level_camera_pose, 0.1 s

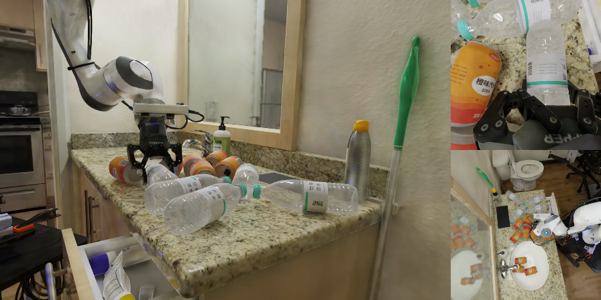R -162 184 684, 23 85 -47, -90 0 -44, 62. Camera 211, 0 15 99, 100 -3 0
R459546421523585453410500456062

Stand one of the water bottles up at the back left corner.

R459544421523585453410500456022
